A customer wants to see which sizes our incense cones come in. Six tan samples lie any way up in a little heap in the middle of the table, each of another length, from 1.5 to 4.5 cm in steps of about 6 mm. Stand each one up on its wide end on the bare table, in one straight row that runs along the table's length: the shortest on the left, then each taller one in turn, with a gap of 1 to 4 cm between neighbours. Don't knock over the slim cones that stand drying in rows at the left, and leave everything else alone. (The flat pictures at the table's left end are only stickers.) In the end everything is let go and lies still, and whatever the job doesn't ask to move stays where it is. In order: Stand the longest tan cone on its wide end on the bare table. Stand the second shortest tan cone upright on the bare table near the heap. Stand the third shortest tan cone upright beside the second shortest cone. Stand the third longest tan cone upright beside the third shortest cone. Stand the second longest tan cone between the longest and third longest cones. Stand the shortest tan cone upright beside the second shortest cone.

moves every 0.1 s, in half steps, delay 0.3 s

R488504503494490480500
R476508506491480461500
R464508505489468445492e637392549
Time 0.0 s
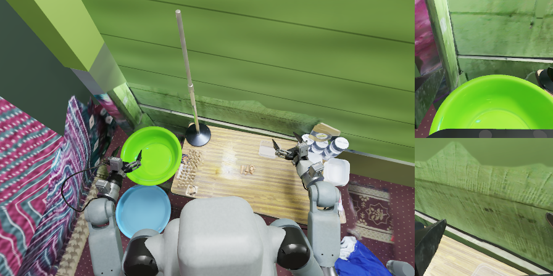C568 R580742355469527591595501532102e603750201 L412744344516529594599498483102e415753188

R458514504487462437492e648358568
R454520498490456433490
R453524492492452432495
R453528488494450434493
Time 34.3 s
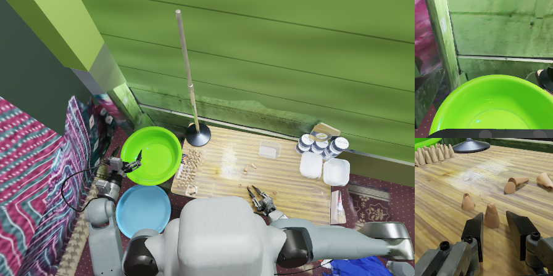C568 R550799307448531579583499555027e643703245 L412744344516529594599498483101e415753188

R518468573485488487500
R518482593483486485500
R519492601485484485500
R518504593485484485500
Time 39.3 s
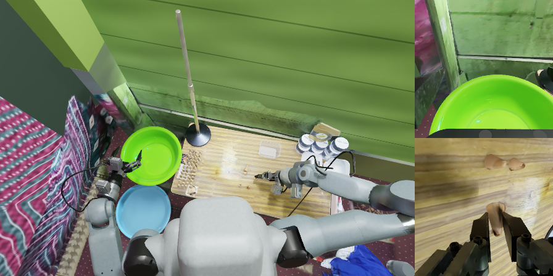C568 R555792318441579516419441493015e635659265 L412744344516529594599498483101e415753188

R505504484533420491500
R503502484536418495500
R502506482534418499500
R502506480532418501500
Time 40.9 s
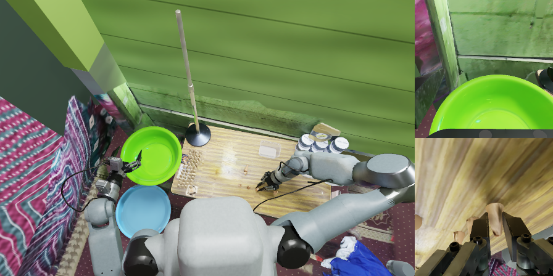C568 R557800302450584477540498408015e628660285 L412744344516529594599498483101e415753188

R502504506502500500514e491494511
R502504506502502500512
R502502504500500500508
hold
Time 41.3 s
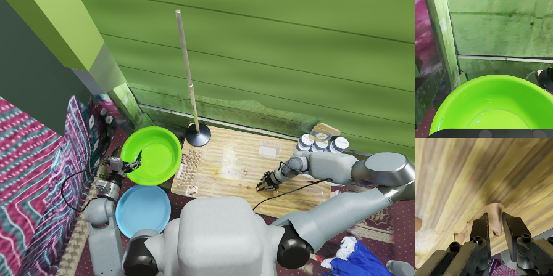C568 R557801302450584476541498409017e627660286 L412744344516529594599498483101e415753188

hold
hold
hold
R504488504
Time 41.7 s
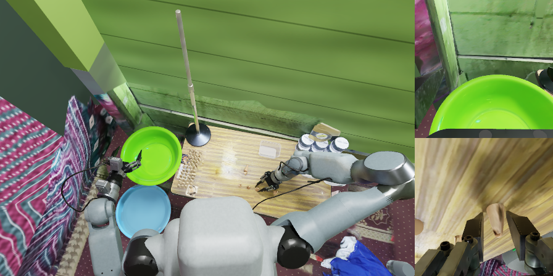C568 R558802303450584477540498409026e627660287 L412744344516529594599498483101e415753188

R508476503
R511464509505496494500
R507456513507492489500
R492462529514478481500
R481474542522466470500
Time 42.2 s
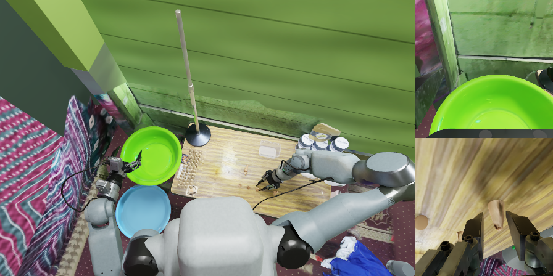C568 R559798304451584477541499409026e626657286 L412744344516529594599498483101e415753188

R461482561522446476500
R450494574517432483500
R451510584505432494500e385500610
R451518584492432503500e391526608
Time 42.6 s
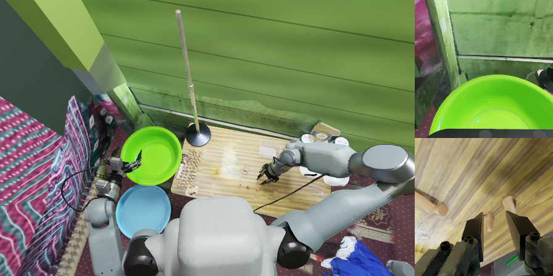C568 R558792311470593480557501418026e617648290 L412744344516529594599498483101e415753188

R472520567490452503500
R482518550490472503500
R496510520494488502500
R499506512
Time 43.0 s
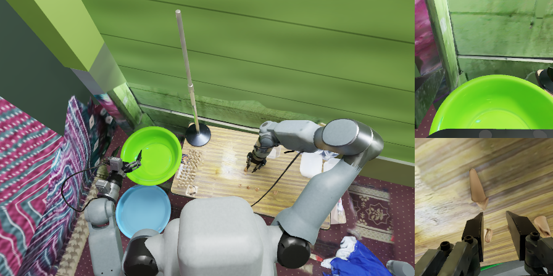C568 R549793326484594470589500454026e597648309 L412744344516529594599498483101e415753188

hold
hold
hold
hold
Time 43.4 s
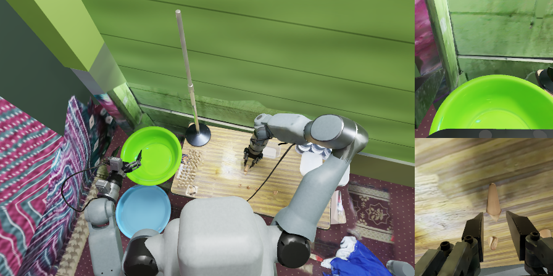C568 R548795330486593465593500462026e592652315 L412744344516529594599498483101e415753188

R500514498
R498528494498502500500
R497532488
R495530490
R495520492
R498514494e506516503
R498506498500500500486e508512501
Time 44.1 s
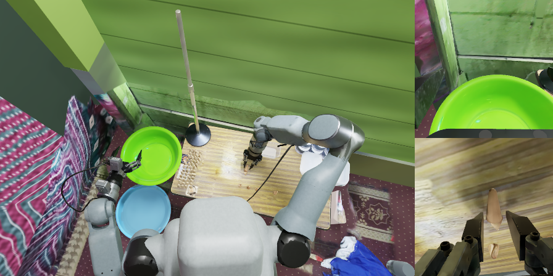C568 R547800329485592465592500461026e592655317 L412744344516529594599498483101e415753188

R500502498498500500486
R500500500500500500490
R500498500
R500488500
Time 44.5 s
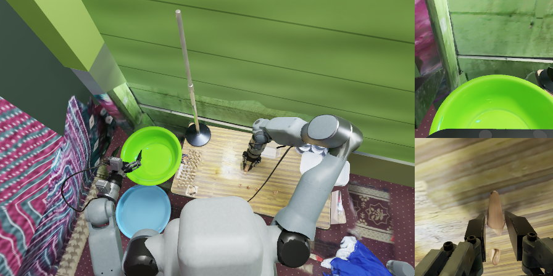C568 R547802328485592465592500461019e593658317 L412744344516529594599498483101e415753188

R500476498
R500464498498500500507
R502458498
R502474500
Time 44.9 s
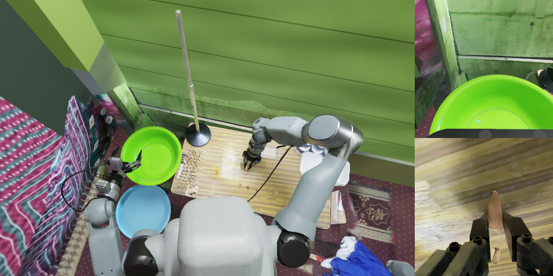C568 R547801329485592465592500461016e593657317 L412744344516529594599498483101e415753188

R502490498
R501498494e510502497
R502500496e510504497
hold
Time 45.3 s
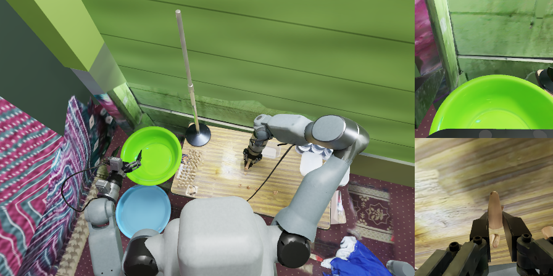C568 R546795329485592465592500461016e594653314 L412744344516529594599498483101e415753188

hold
hold
R503498494502526496500
R507496489503552494500
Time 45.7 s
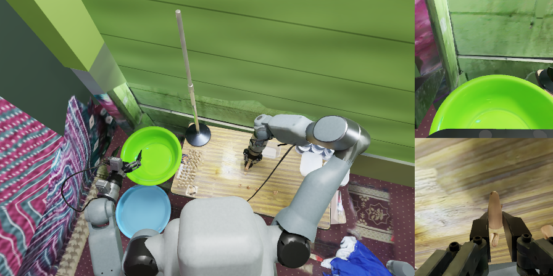C568 R547795329485592464592500461016e596653314 L412744344516529594599498483101e415753188

R515494483501570494500
R514492481500580496500
R514494479498584498500
R512494477496586498500
R512494475492586503500
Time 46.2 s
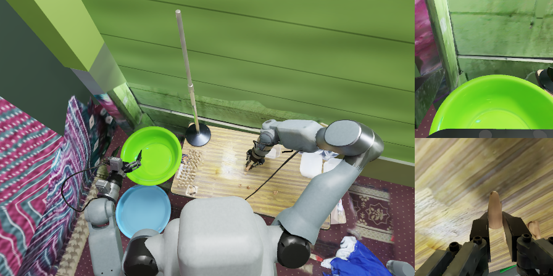C568 R548794327476594474568498427016e602651307 L412744344516529594599498483101e415753188

R512494477491586507500
R512494479487586509500
R510494477485586511500
R510496479483584513500
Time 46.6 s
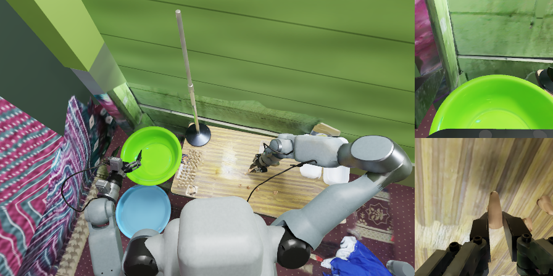C568 R550793324464593491510494401016e617651294 L412744344516529594599498483101e415753188

R510496479481584516500
R511496483479586518500
R508496479480584522500
R510496481480582524500
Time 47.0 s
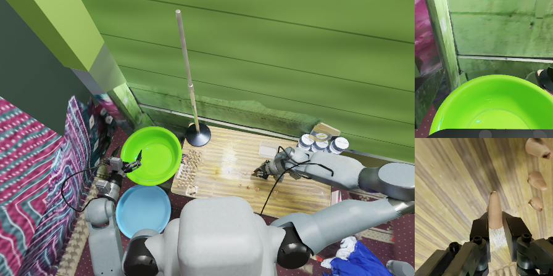C568 R552793321456590507450481416016e631658275 L412744344516529594599498483101e415753188

R512498481476584526500
R516500479474582526500
R518502476476580528500
R516504477477578532500
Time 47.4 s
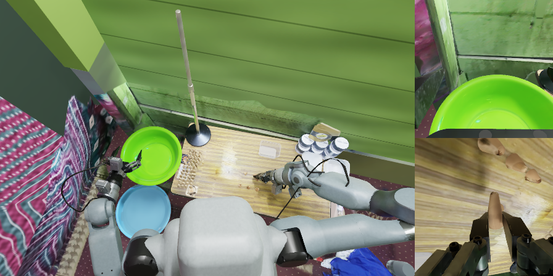C568 R554792319451584523415460466016e637662260 L412744344516529594599498483101e415753188

R514504477475578534500
R516504479475578538500
R514504477477576540500
R514506477477576542500
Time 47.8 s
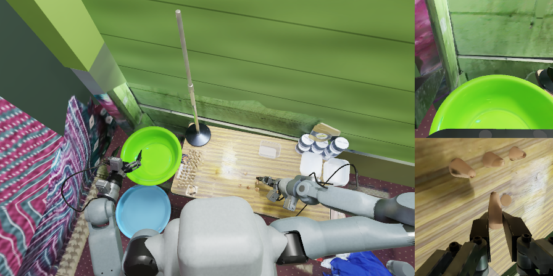C568 R558791316451578539425439526016e636657257 L412744344516529594599498483101e415753188

R510504477478574546500
R512506479480572548500
R512506479482570550500
R512508477484568552500
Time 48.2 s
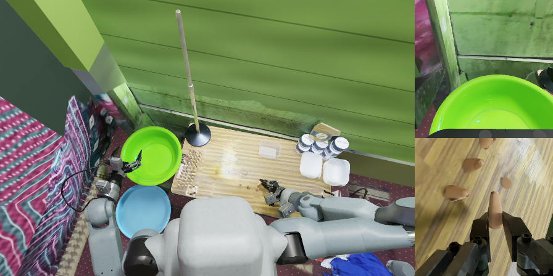C568 R561792313454571554474431567016e637659255 L412744344516529594599498483101e415753188

R514510477486566553500
R516512477487566557500
R518512478489564557500
R518514478493560559500
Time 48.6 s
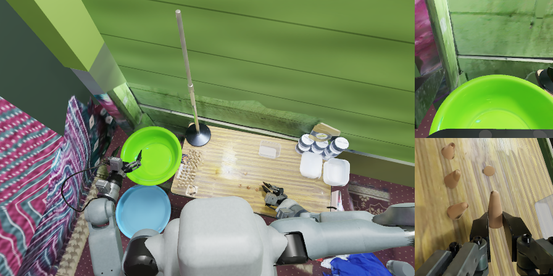C568 R564792310461561569537442572016e640668254 L412744344516529594599498483101e415753188

R516514479495558561500
R516524479496548552500
R513528483498538542500
R511532489498522524500
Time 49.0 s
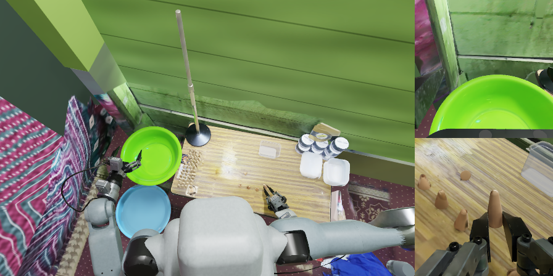C568 R568792307471549582585474546016e643682252 L412744344516529594599498483101e415753188

R505534494499510510500
R506526498
R502514500
R502510502
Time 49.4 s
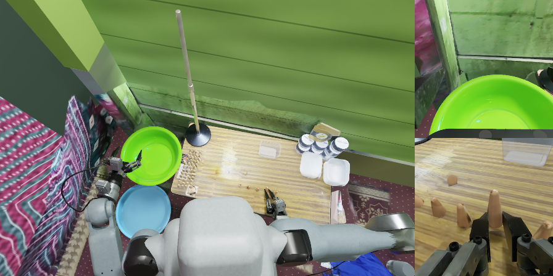C568 R570798304478544587597499525016e644696249 L412744344516529594599498483101e415753188

R502512500
R502510500
R502506498
R502502500500500500514
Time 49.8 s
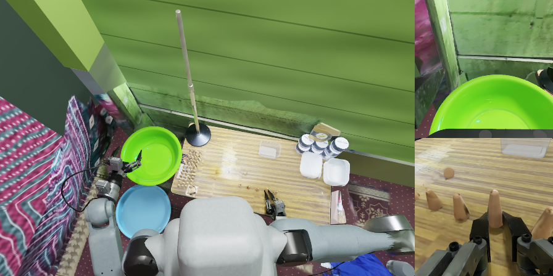C568 R570800304479544587597500524016e643699248 L412744344516529594599498483101e415753188

R502502500500500500512
R502502500500500500508
hold
hold
